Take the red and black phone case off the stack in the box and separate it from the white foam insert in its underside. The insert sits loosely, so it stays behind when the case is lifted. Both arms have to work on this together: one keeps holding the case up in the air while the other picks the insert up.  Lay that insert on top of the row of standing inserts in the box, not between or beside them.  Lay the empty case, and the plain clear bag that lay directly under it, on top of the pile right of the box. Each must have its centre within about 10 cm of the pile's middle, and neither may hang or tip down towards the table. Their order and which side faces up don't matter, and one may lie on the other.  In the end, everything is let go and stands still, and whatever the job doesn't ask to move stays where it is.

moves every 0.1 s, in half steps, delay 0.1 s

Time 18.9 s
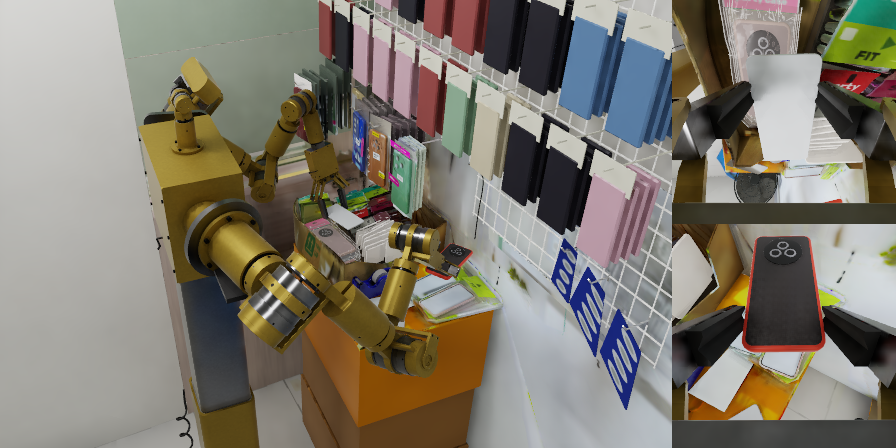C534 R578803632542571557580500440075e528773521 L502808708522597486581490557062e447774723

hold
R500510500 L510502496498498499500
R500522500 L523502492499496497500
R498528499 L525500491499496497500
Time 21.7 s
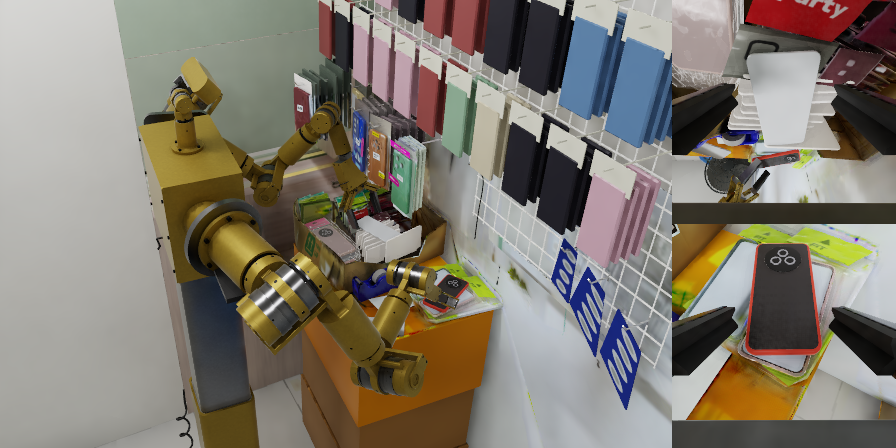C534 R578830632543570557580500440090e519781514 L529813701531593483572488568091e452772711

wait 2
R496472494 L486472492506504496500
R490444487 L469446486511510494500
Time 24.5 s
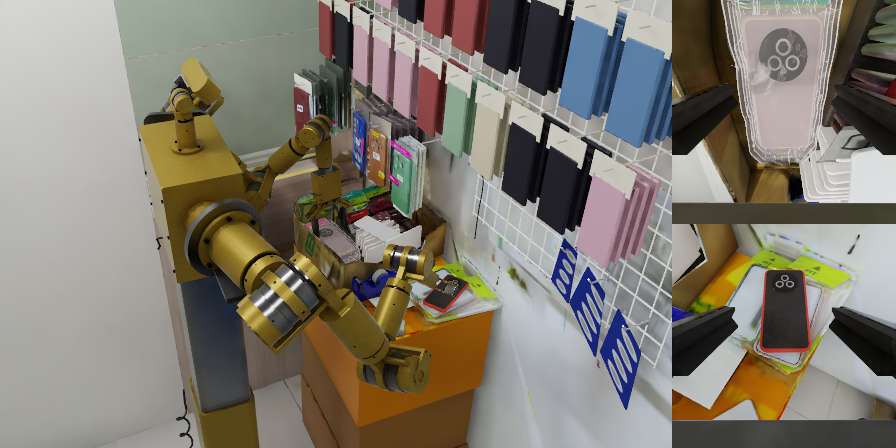C534 R575816629543570557580499440090e523779515 L498827704506600494586498551091e445779712

L496528505499500504500
L495520502
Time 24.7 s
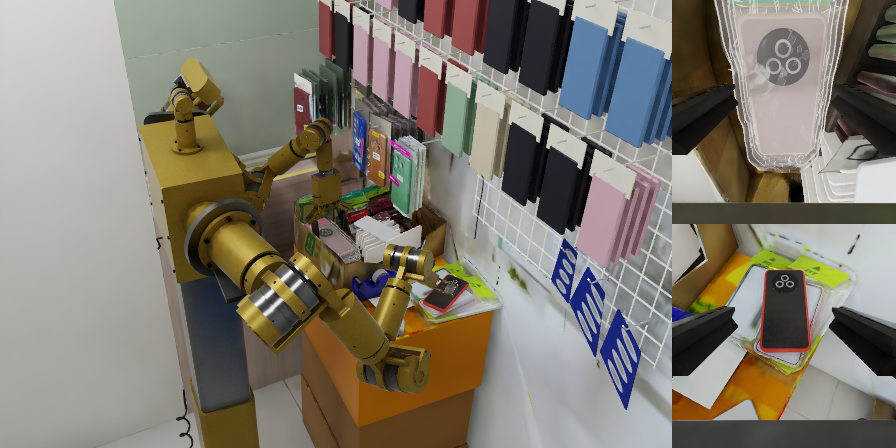C534 R575816629543570557580499440090e523779515 L498830704505600493586499551091e443779713

L497512503e492502516
L499506502500500500485e494502515
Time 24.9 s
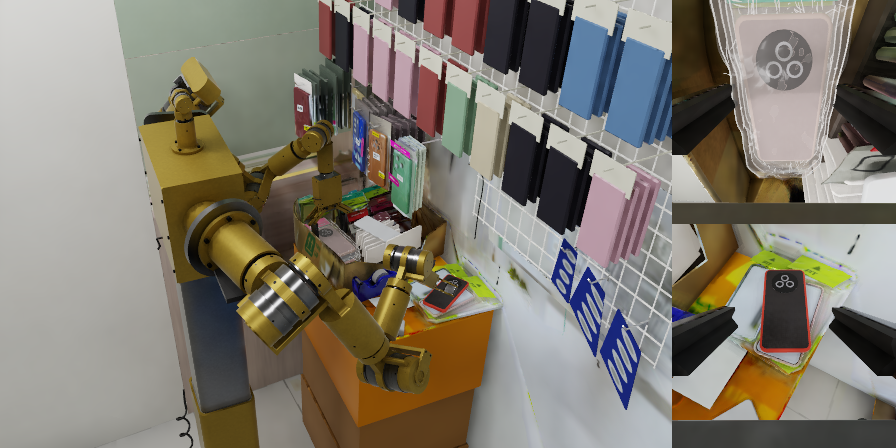C534 R575816629543570557580499440090e523779515 L498831704504600493586500550091e443780713

L498502506500500500485
L499500502500500500490
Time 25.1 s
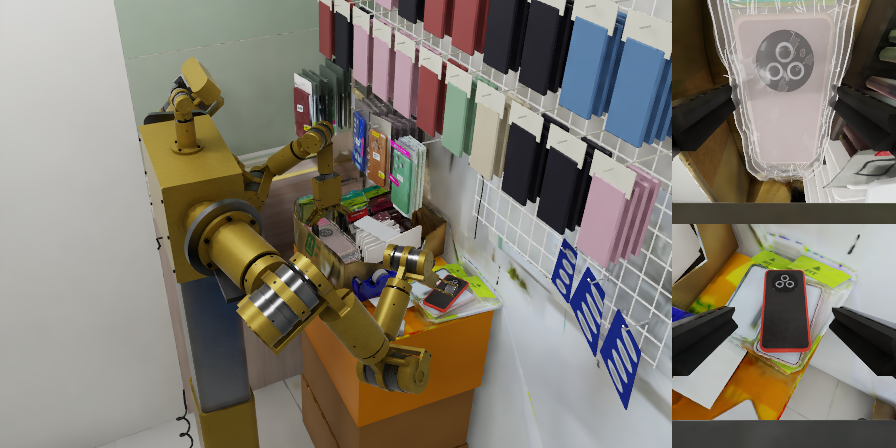C534 R575816629543570557580499440090e523779515 L498832704504600493586500550084e442780715

L499500502500500500494
L500500500500500500494
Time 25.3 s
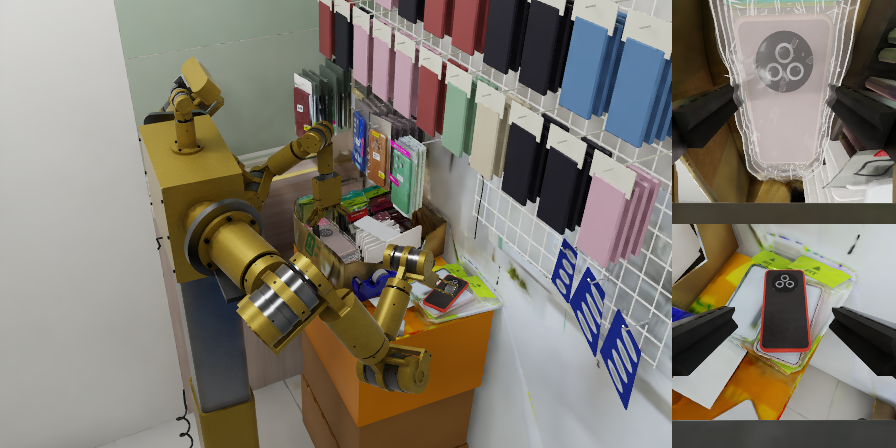C534 R575816629543570557580499440090e523779515 L498832704504600493586500550082e442780715

L500500500500500500494
L496458499504506495504
L493414495506512490500
L501414487503522486500
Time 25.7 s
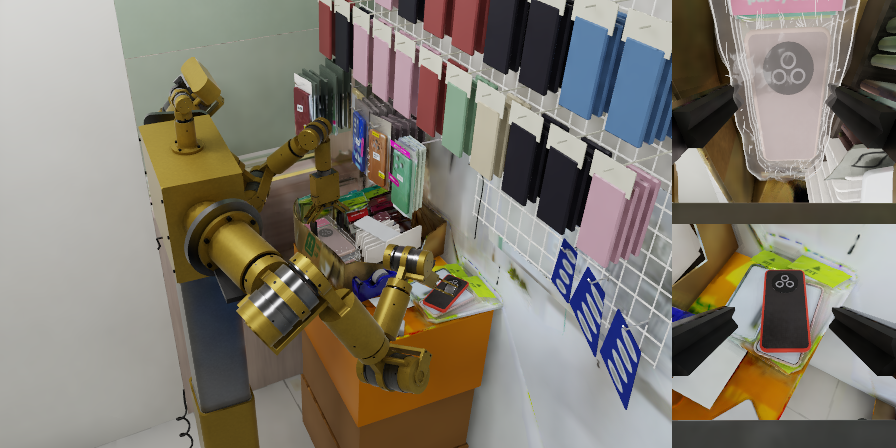C534 R575816629543570557580499440090e523779515 L496826705505600495588498548082e444779714

L506428485501530486500
L508442486501532486500e520478521
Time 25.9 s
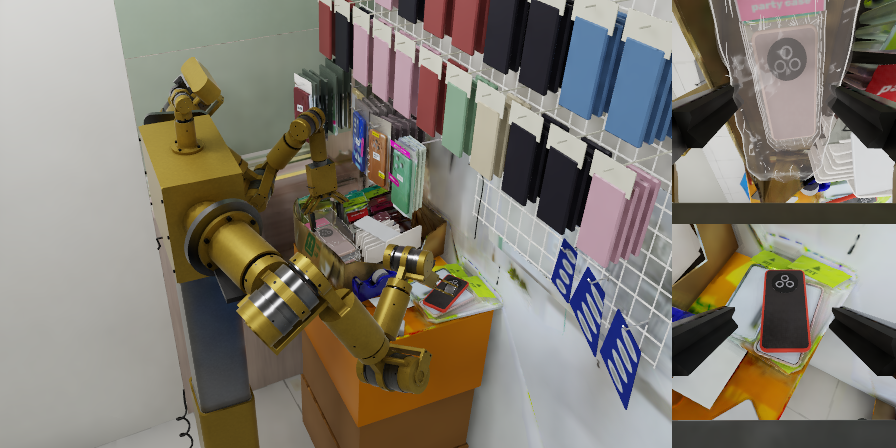C534 R575816629543570557580499440090e523779515 L496818703510599495592493539082e447776714

L510448485501532486500e519478529
L505470498503518493500
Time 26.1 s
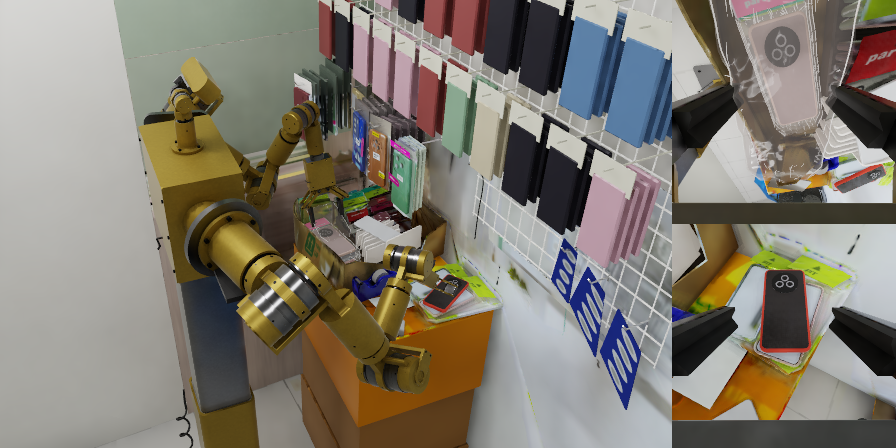C534 R575816629543570557580499440090e523779515 L496812701514599493596488527082e449775715

L504490501
hold
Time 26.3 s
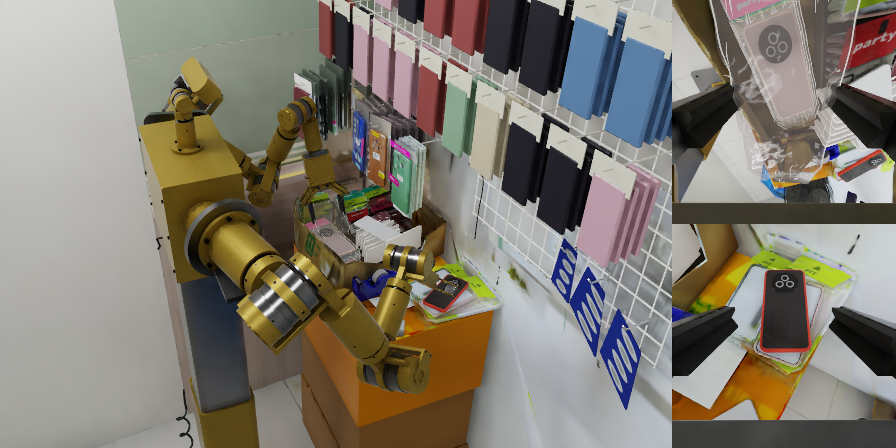C534 R575816629543570557580499440090e523779515 L497809700516598493596486523082e450773717

hold
R483494521502494501500e503496508
R430476578504476501500e512480530
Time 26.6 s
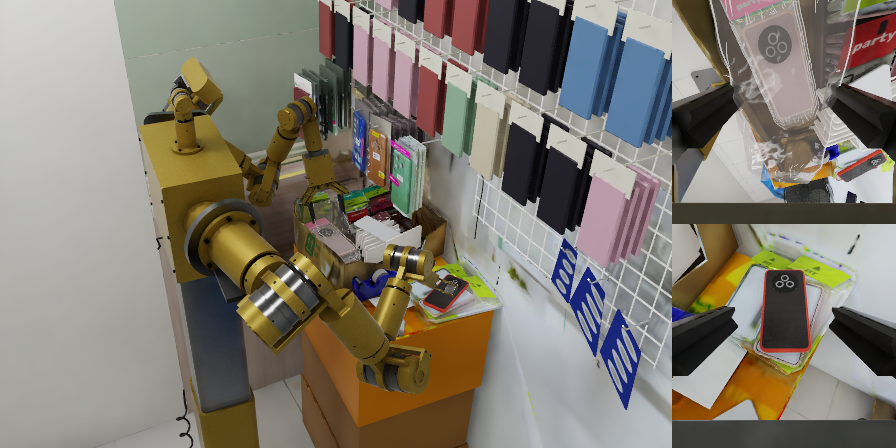C534 R574817630542571557581500441090e523778515 L497809700516598493596486522082e450773717

R367452635504454500500e521460560
R312430666505440498500e529438585
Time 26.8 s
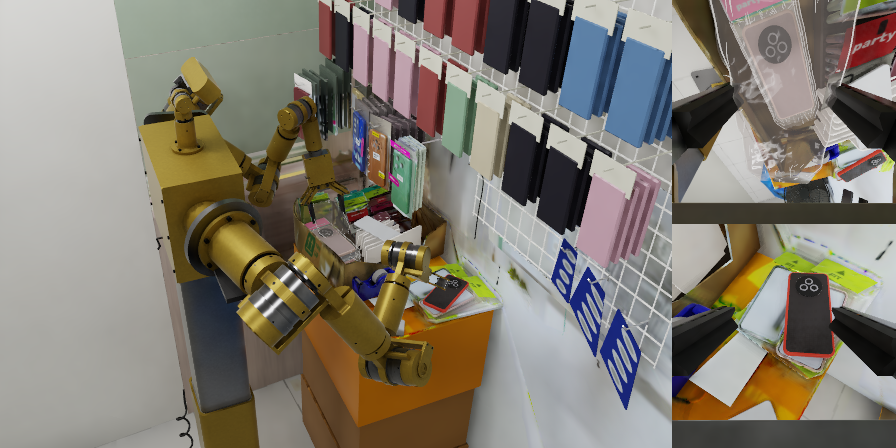C534 R564814639534570562587501451090e525776519 L497809700516598493596486522082e450773717

R284422660505434493500e529420595
R285428630501432486500e527406595
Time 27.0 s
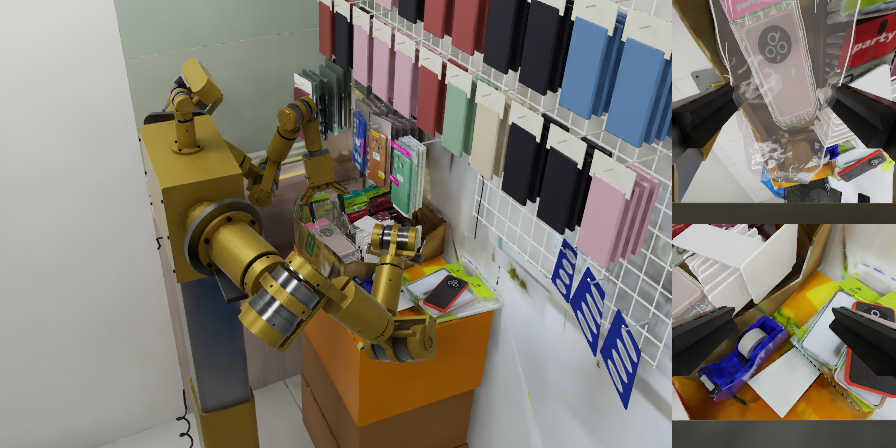C534 R542808657519569570596501473090e527769528 L497809700516598493596486522082e450773717

R309442592498438482500e521400588
R352462558495448479500e515402575
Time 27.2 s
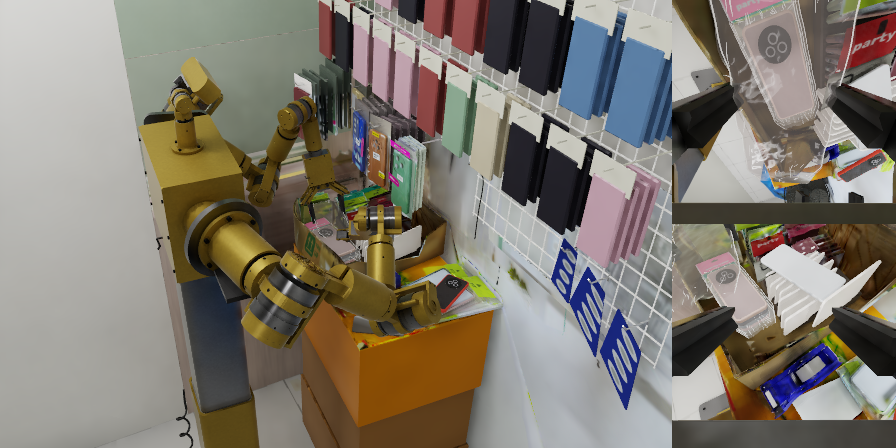C534 R519802669504569573600496498090e530759537 L497809700516598493596486522082e450773717

R403478533495464481500e508420557
R450486517497480486500e501448535
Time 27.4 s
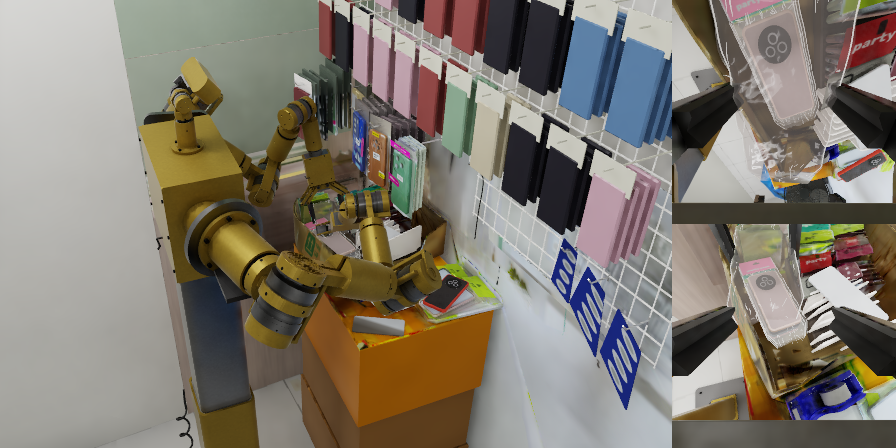C534 R507799673497570572599491512090e531752543 L497809700516598493596486522082e450773717

R484492509500492494500e501478513
hold
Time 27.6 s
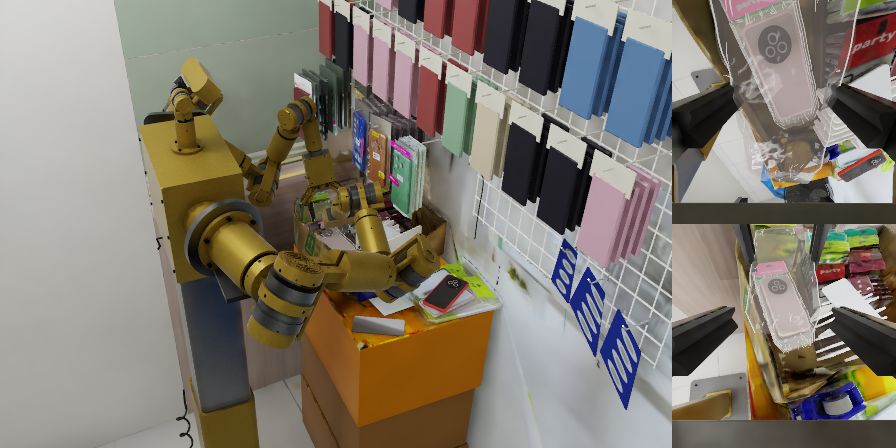C534 R501798675495571571597486521090e532746547 L497809700516598493596486522082e450773717

hold
hold
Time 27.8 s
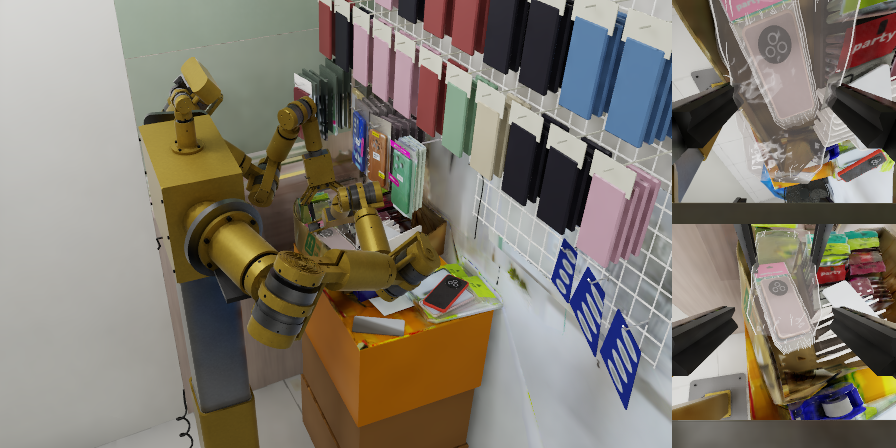C534 R501798676495571571597485521090e532745547 L497809700516598493596486522082e450773717

hold
R498510510e493502508
R496530531e476508518
R494534532e472508521
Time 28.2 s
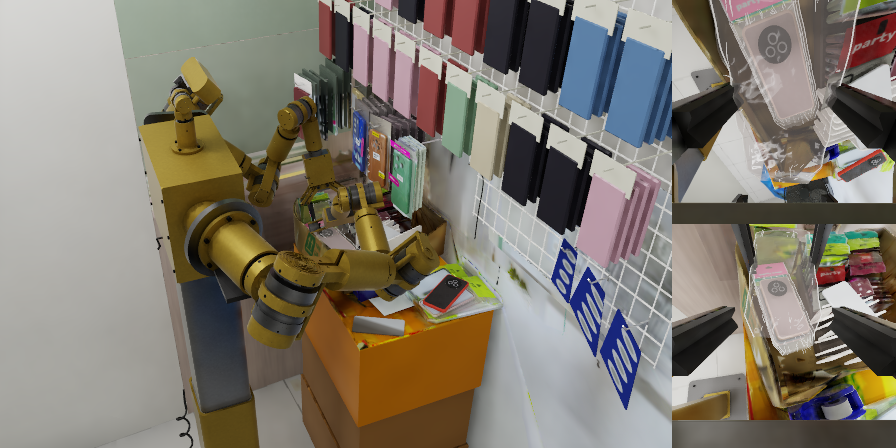C534 R501798677495571571597485521090e531745548 L497809700516598493596486522082e450773717

R492520514e485504511
R495504502
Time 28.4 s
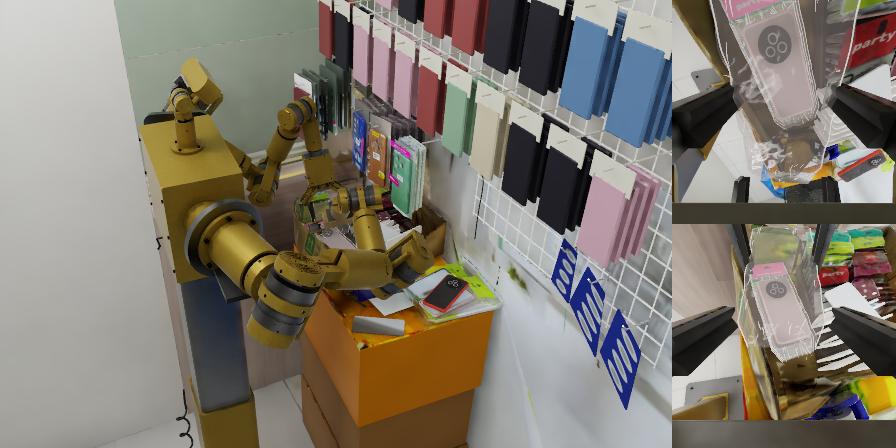C534 R501801681495570571597485521090e529746550 L497809700516598493596486522082e450773717

hold
hold
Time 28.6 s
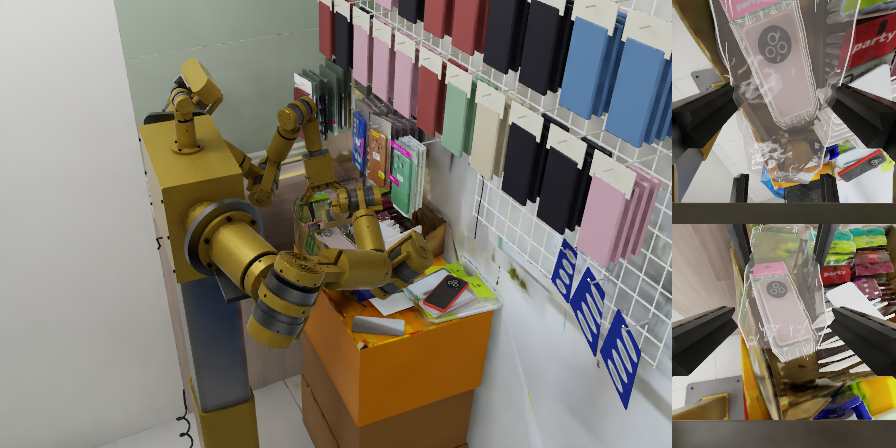C534 R501802681495570571597485521090e528746550 L497809700516598493596486522082e450773717

hold
R501504503
R500508504
R499508504
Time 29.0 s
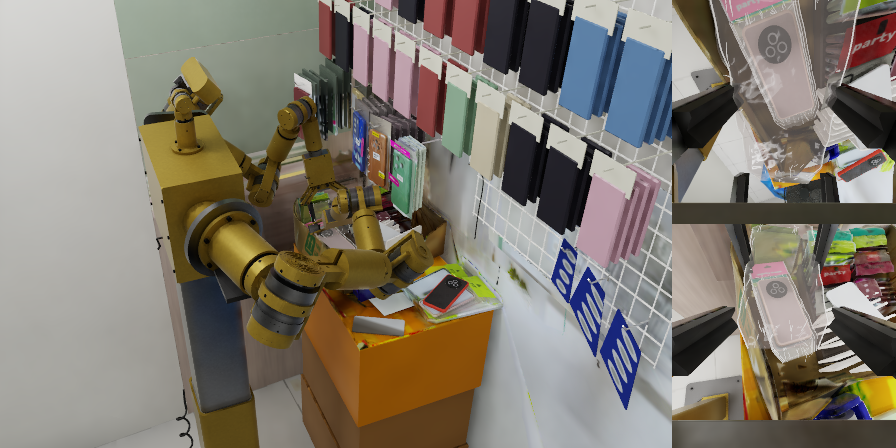C534 R501803681495570571597485521090e528746550 L497809700516598493596486522082e450773717

R499506504
R498506506
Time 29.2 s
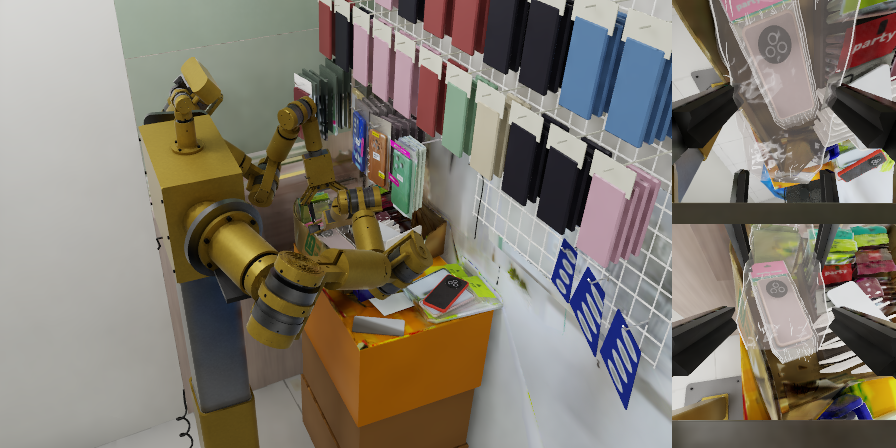C534 R501803682495570571597485521090e528747551 L497809700516598493596486522082e450773717

R498506506
R498504506
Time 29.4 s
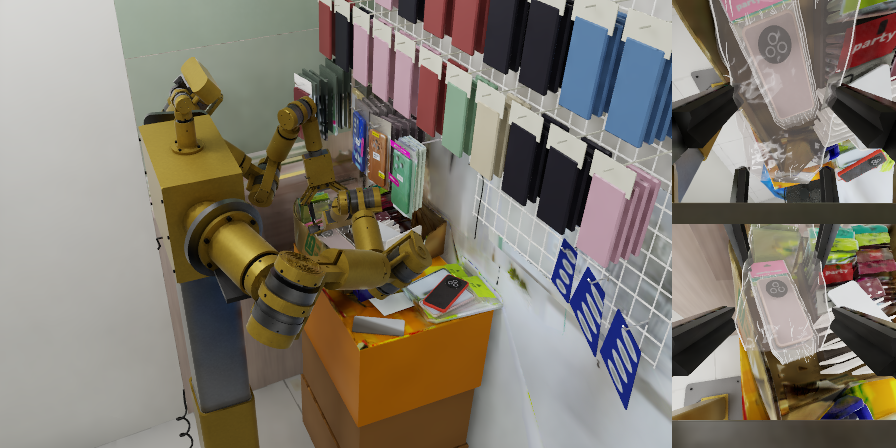C534 R501804682495570571597485521090e527747551 L497809700516598493596486522082e450773717

R499504504
R499504504
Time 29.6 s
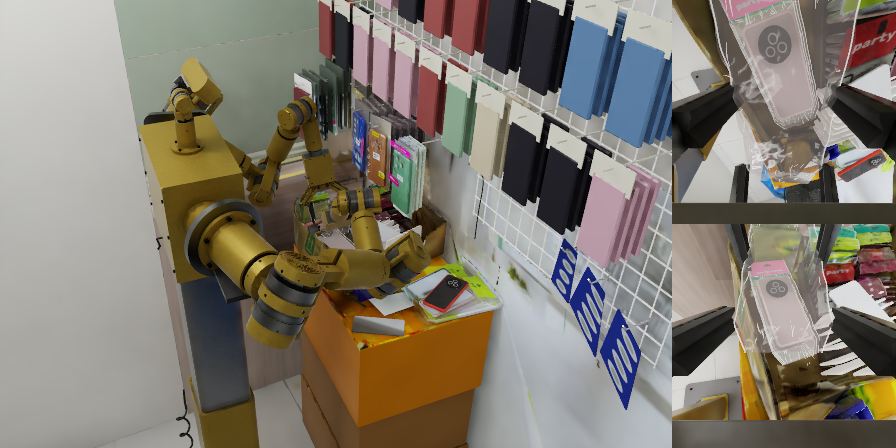C534 R500805683495571571597485521090e527747551 L497809700516598493596486522082e450773717

R499504504
R499504504
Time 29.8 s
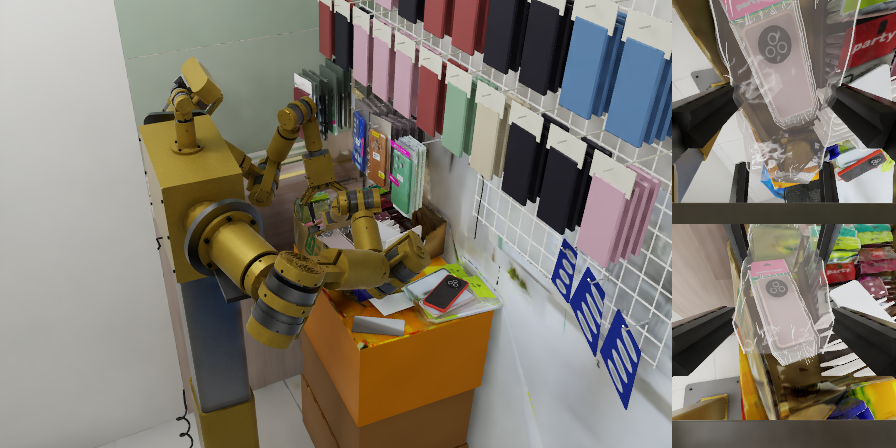C534 R500805683495571571597485521090e526747551 L497809700516598493596486522082e450773717

R499504504
R499504504
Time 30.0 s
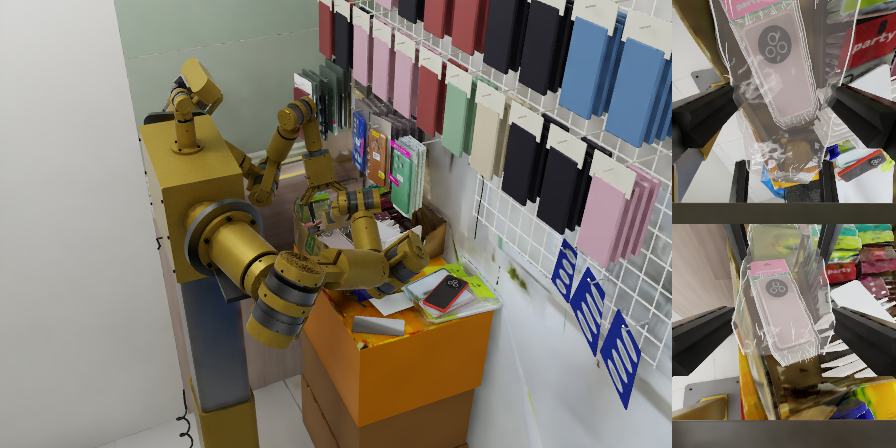C534 R500806683495571571597485521090e526747552 L497809700516598493596486522082e450773717

R499502504
R499502504
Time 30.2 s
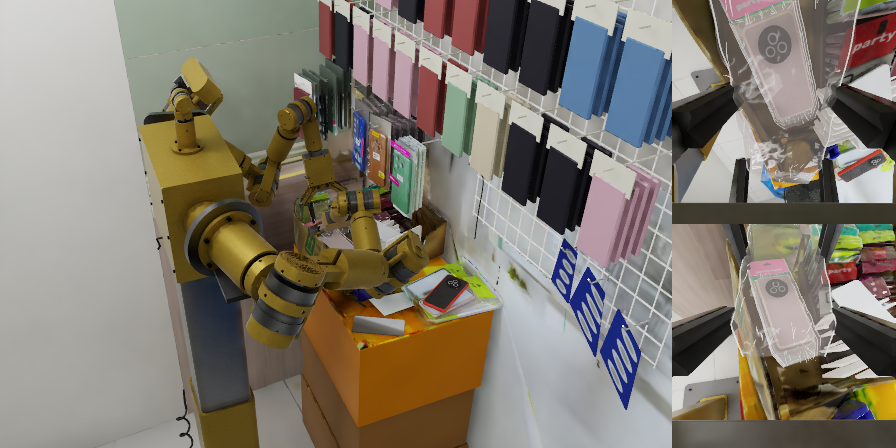C534 R500806684495571571597485521090e526747552 L497809700516598493596486522082e450773717

R499504504
hold
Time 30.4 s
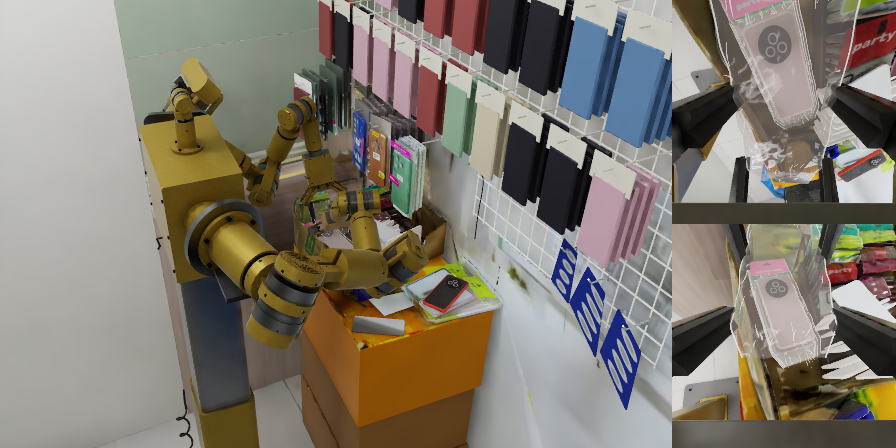C534 R500806684495571571597485521090e525747552 L497809700516598493596486522082e450773717

R499502502
R500502504
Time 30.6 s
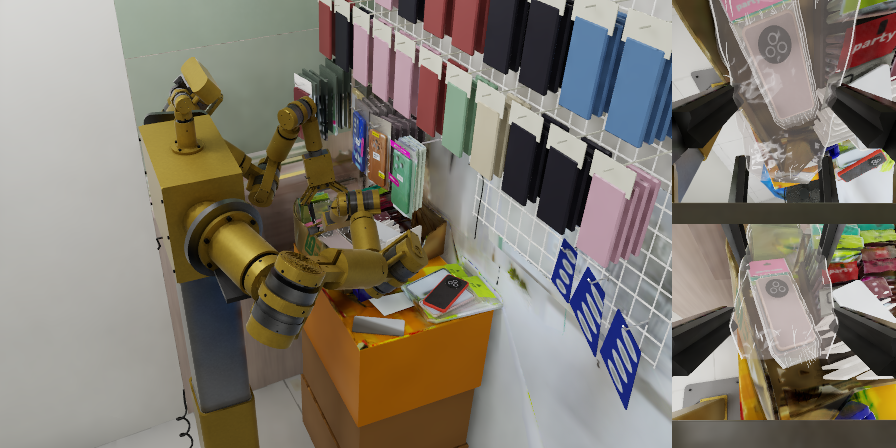C534 R500807684495571571597485521090e525747552 L497809700516598493596486522082e450773717

R499504504
hold
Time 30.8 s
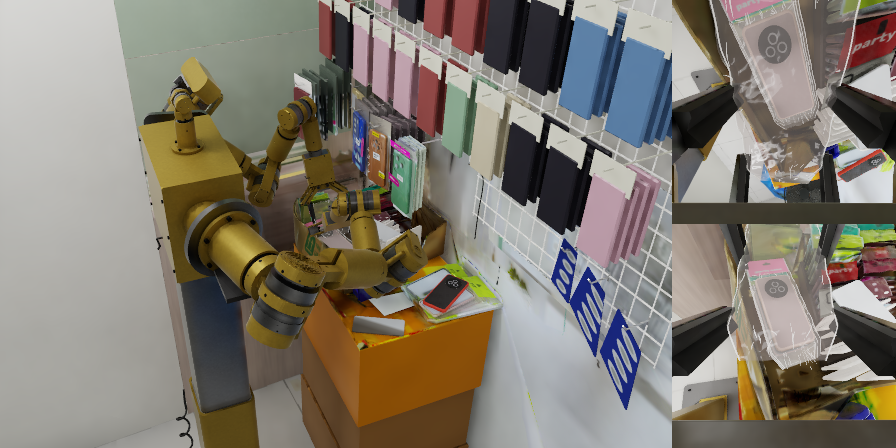C534 R500807685495571571597485521090e525747553 L497809700516598493596486522082e450773717

R498500499500500500486
R500500500500500500486
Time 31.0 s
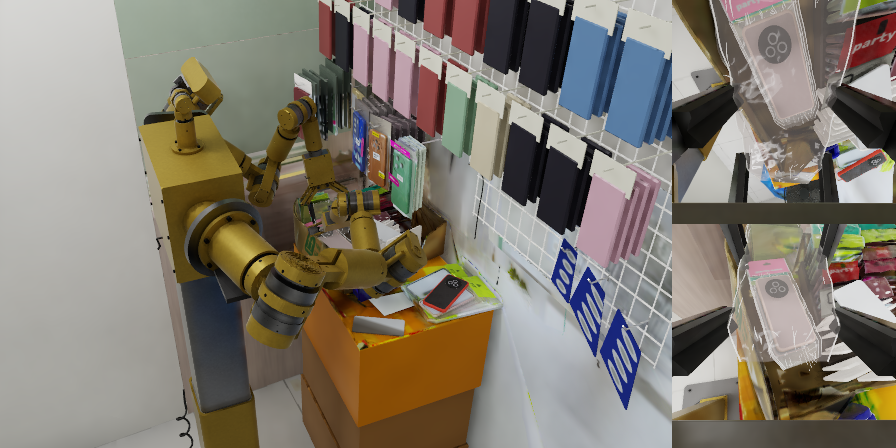C534 R500807685495571571597485521088e525747553 L497809700516598493596486522082e450773717

R500500500500500500490
R500500500500500500494
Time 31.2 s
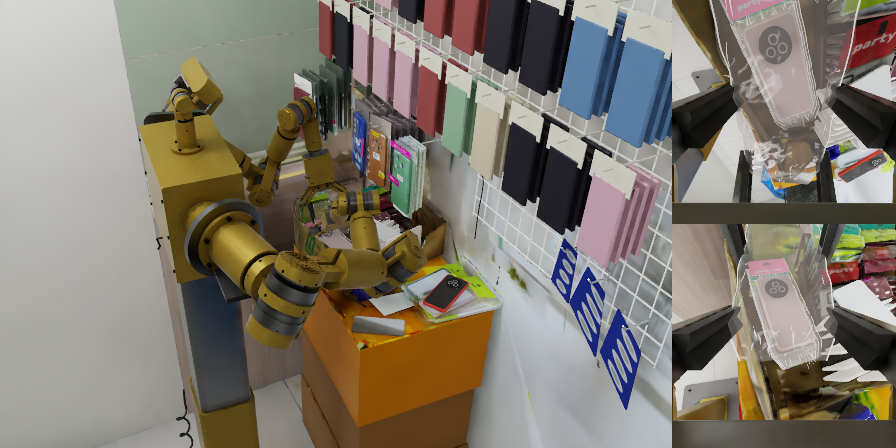C534 R500807685495571571597485521082e525747553 L497809701516598493596486522082e450773717

R500500500500500500494
R500500500500500500494
R500500500500500500504
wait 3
L499500502500500500514
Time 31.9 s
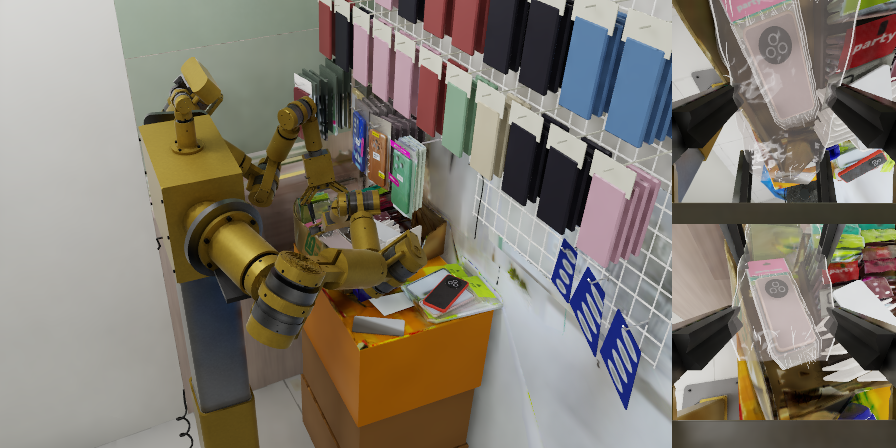C534 R500807685495571571597485521082e525747553 L497809701516598493596486522082e450773717

L500500500500500500509
L500500500500500500507
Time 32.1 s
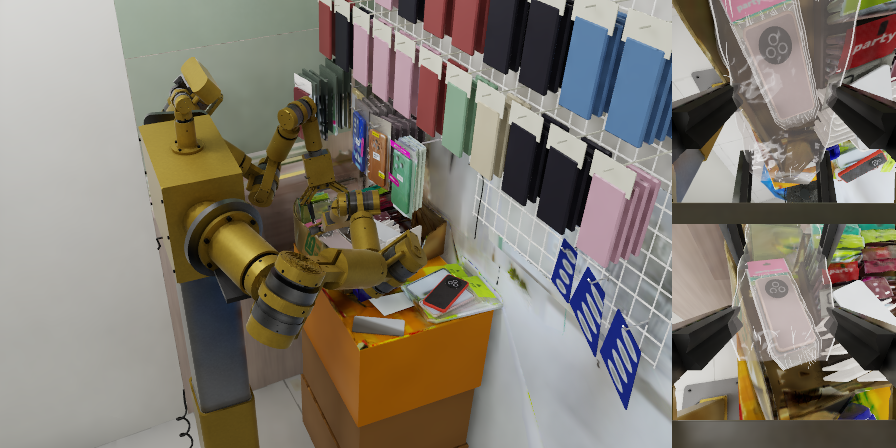C534 R500807685495571571597485521082e525747553 L497809701516598493596486522083e450773717

hold
hold
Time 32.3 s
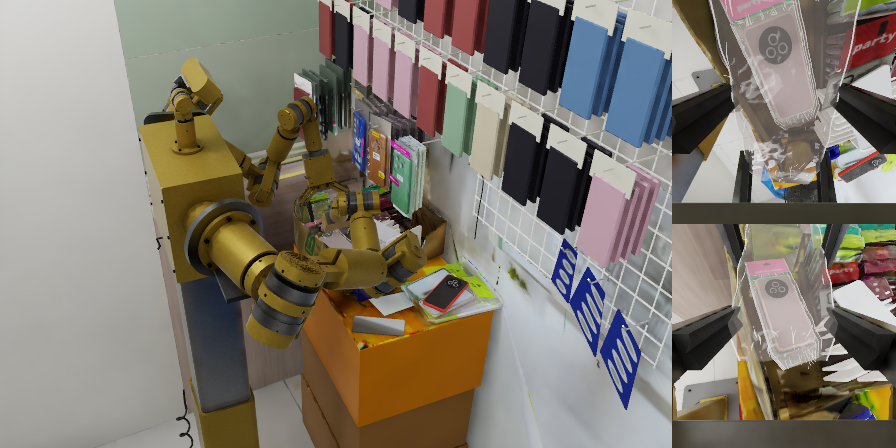C534 R500807685495571571597485521082e525747553 L497809701516598493596486522090e450773717

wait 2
L502458501498492488500
L506416502497484480500
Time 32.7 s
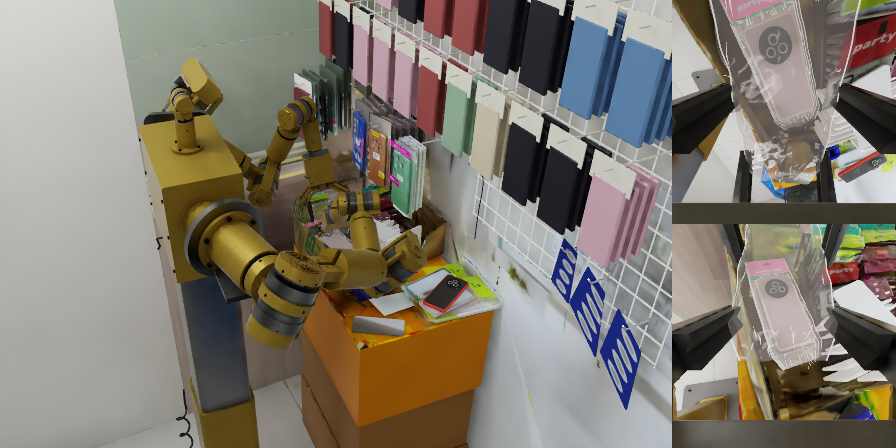C534 R500807685495571571597485521082e525747553 L497808701517598494596485524090e450772718

L509442499498492484500
L506482513502500494500
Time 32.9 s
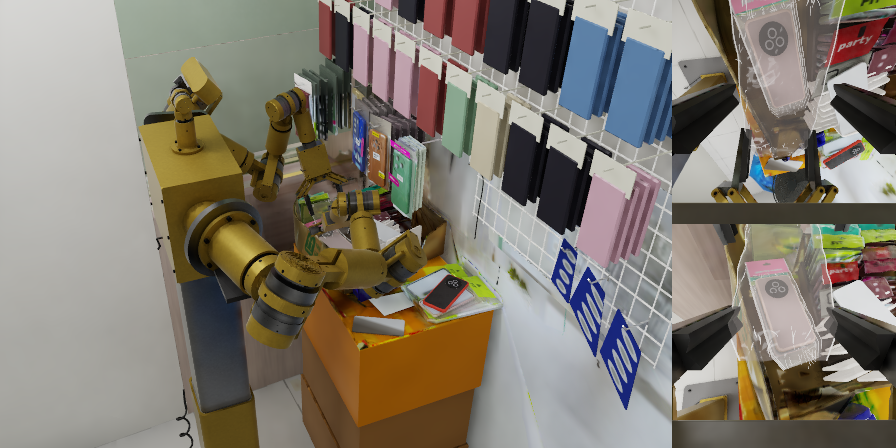C534 R500807685495571571597485521082e525747553 L497801699523597492594481529090e452770720

hold
hold
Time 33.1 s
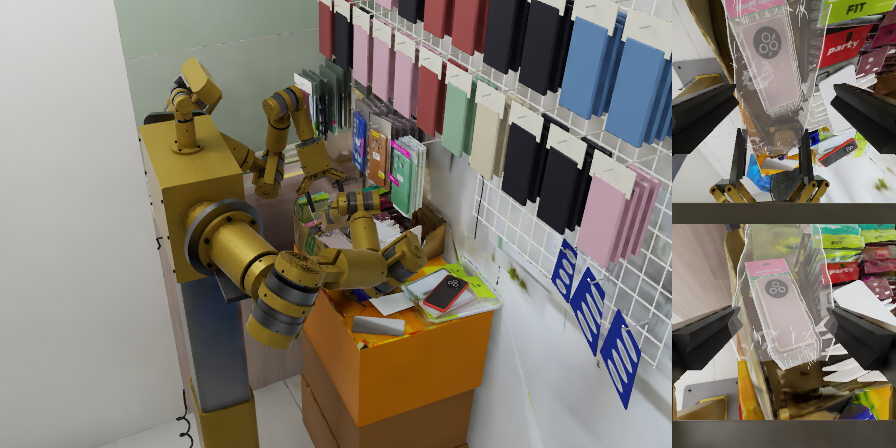C534 R500807685495571571597485521082e525747553 L498799701526596493593477529090e453768723

R506498496499502502500e501502498
R526496482499510508500e506516485
R554494468499522513500e513534467
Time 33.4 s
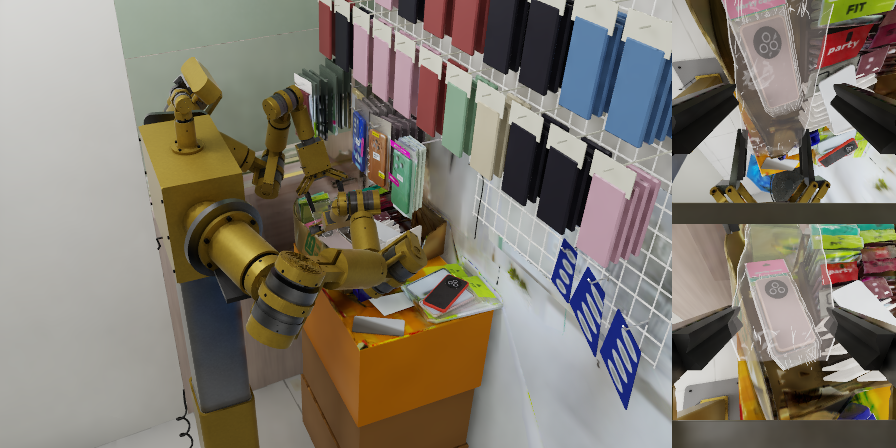C534 R501806684495570571597487520082e525748552 L498799701526596493593477529090e453768723

R592496448499532514500e516548448
R628496426500540515500e518560432
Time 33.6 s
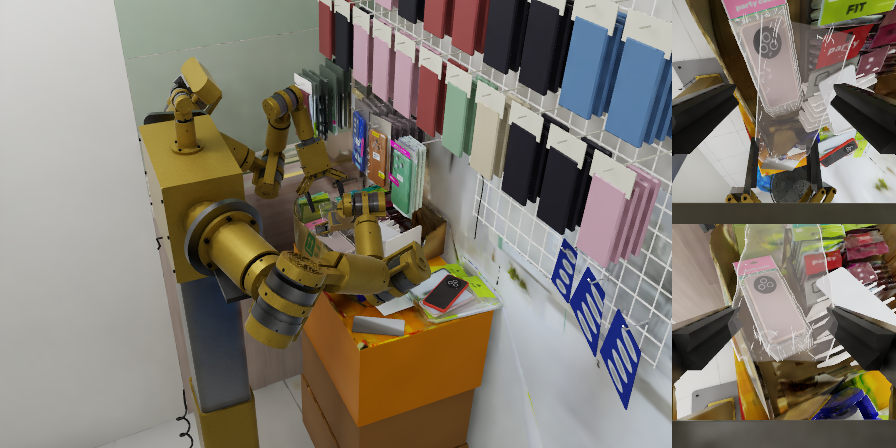C534 R506806682498571571599490513082e526751550 L498799701526596493593477529090e453768723

R663498403501548513500e520564417
R688502379500556511500e518560412
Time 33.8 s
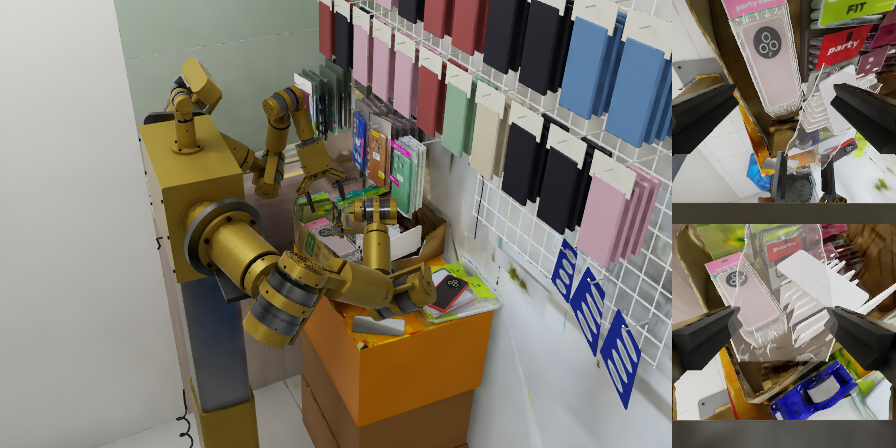C534 R523804672506570571600497494082e528758541 L498799701526596493593477529090e453768723

R695504360500560506500e514554411
R684504349500556500500e510546414
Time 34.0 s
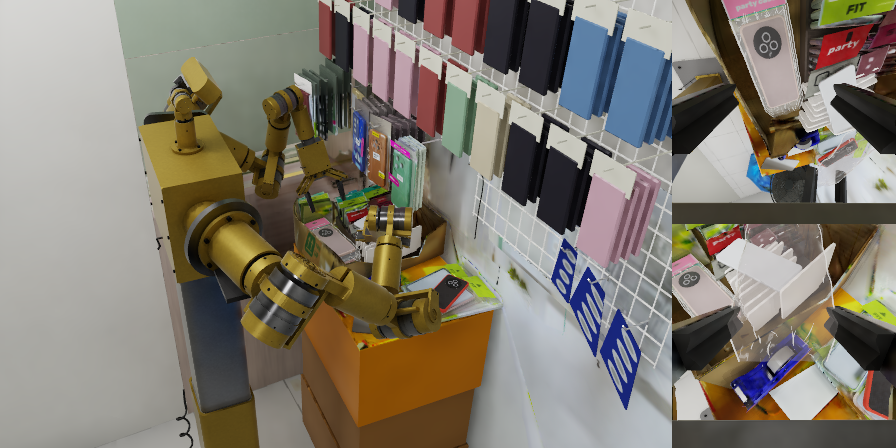C534 R539804662516571569597500478082e530763534 L498799701526596493593477529090e453768723

R660500352501550498500e508536421
R622500376499540497500e505526439
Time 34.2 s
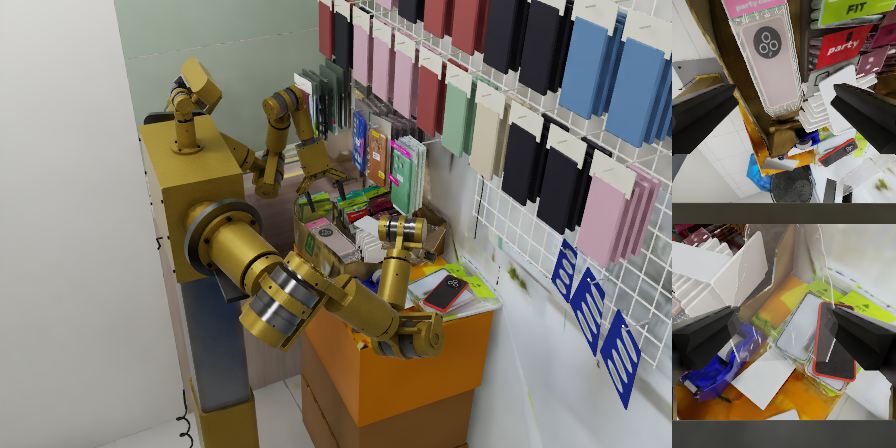C534 R563803643533570563588501453082e531769524 L498799701526596493593477529090e453768723

R571502423499524497500e501514466
R524500471500508500500e500506485
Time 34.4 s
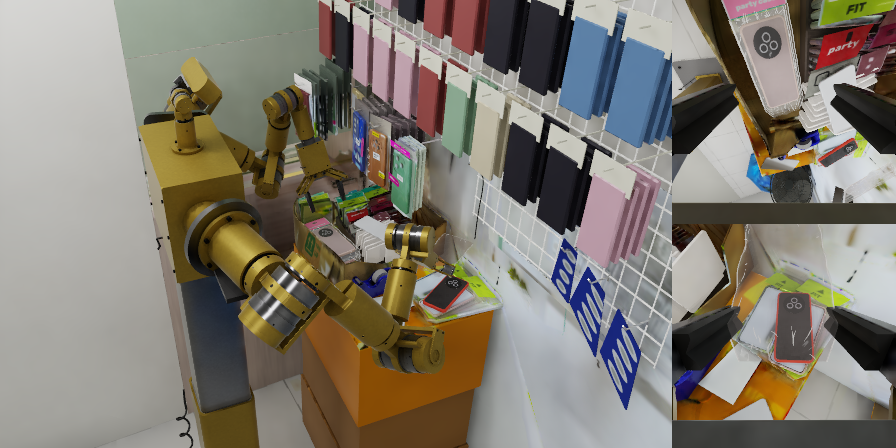C534 R573803633540570559583500444082e531771519 L498799701526596493593477529090e453768723

R505502493
hold
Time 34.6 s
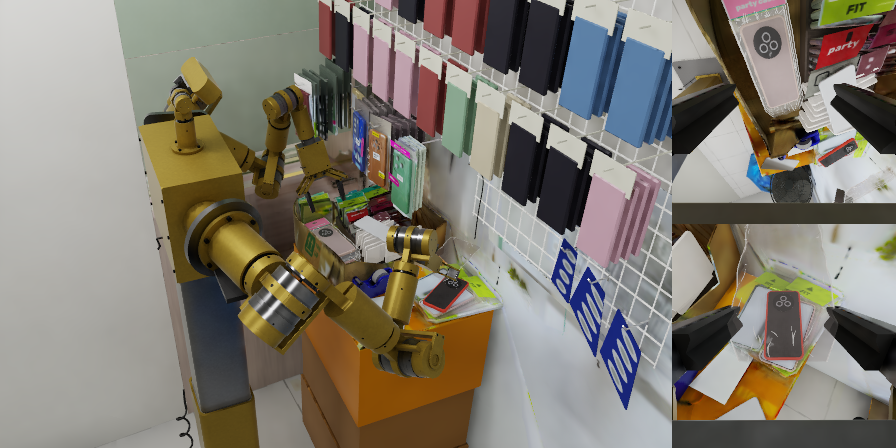C534 R576803629543570557580500440082e531771517 L498799701526596493593477529090e453768723

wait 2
R500512500
R500524500
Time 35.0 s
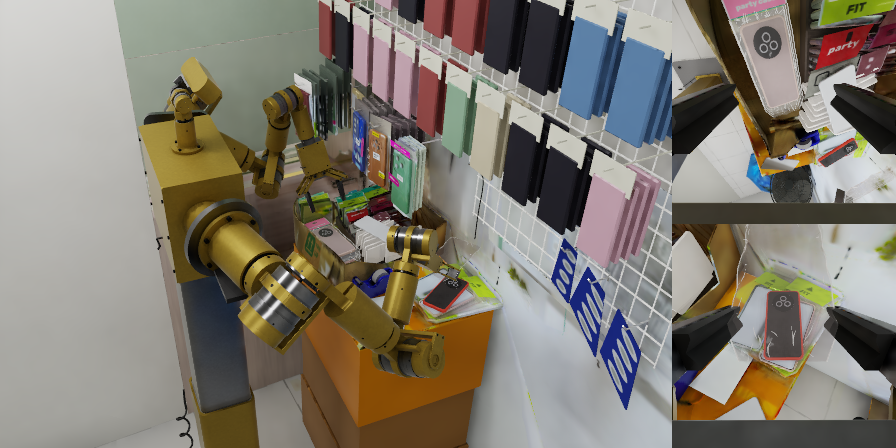C534 R576803629542570557580500440082e531772517 L498799701526596493593477529090e453768723

R499530497
R499532497
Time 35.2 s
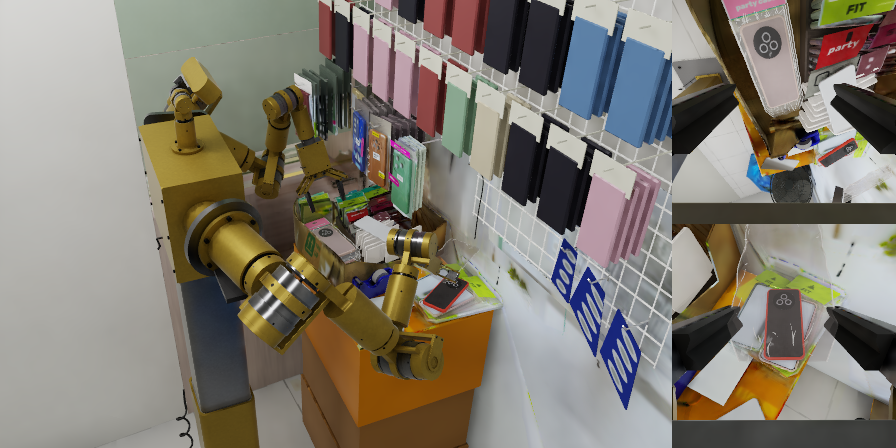C534 R576806629542570557580500440082e530773516 L498799701526596493593477529090e453768723

R498530499
R498528499
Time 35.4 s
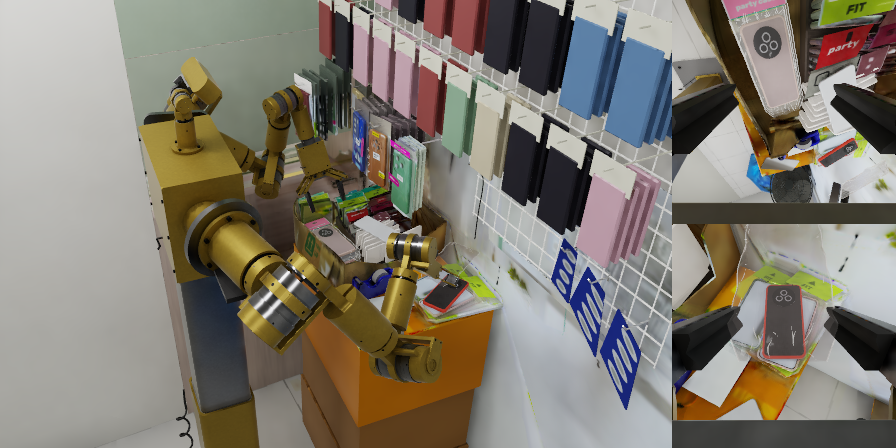C534 R576808629542570557580500440082e530774515 L498799701526596493593477529090e453768723

R499528497
R499530497
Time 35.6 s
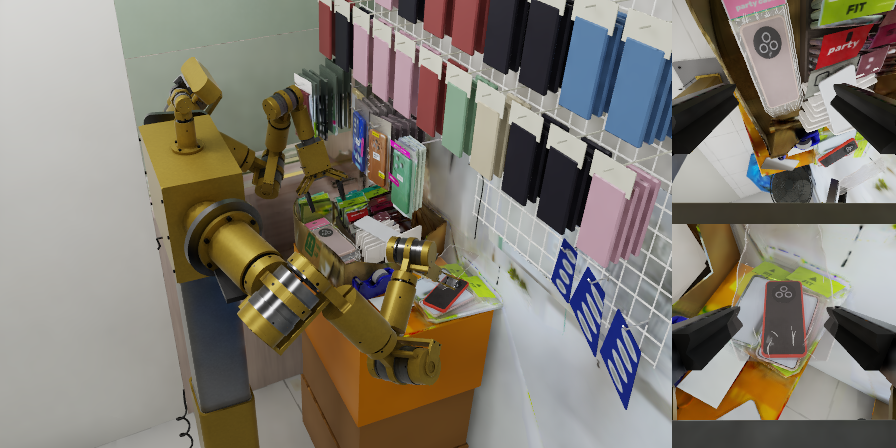C534 R576811629542570557580500440082e528775514 L498799701526596493593477529090e453768723

R499530497
R498530499
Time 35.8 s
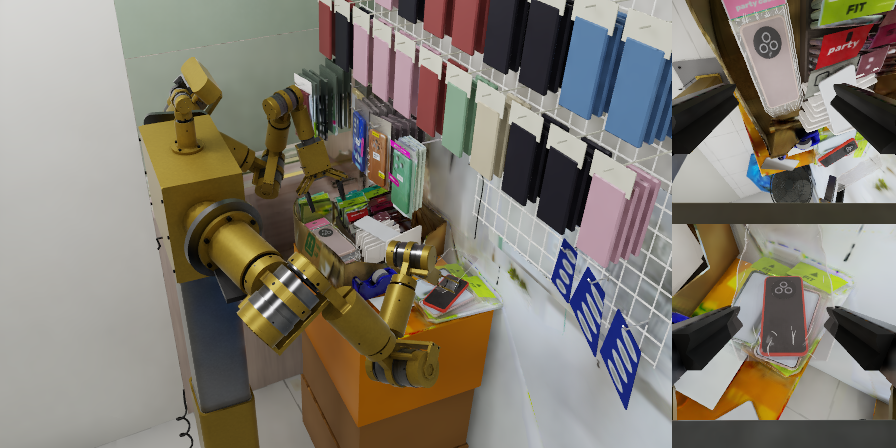C534 R576814629542570557580500440082e527776513 L498799701526596493593477529090e453768723

R498532499
R499528497
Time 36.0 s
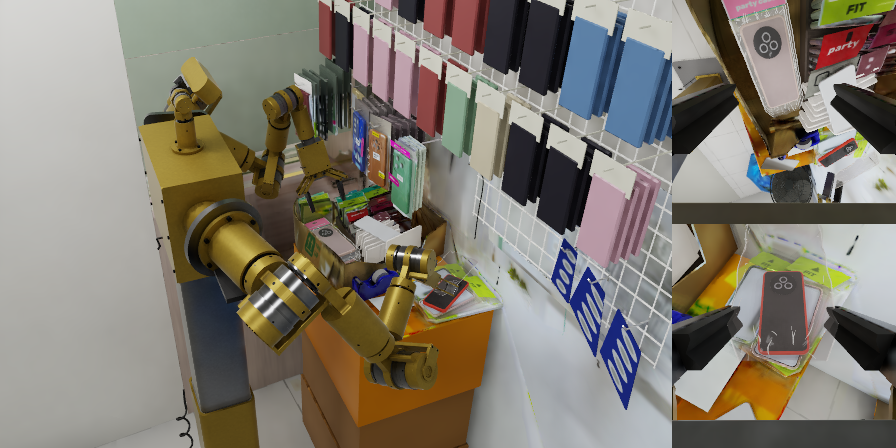C534 R576817629542570557580500440082e526777513 L498799701526596493593477529090e453768723

R499526497
R498528499
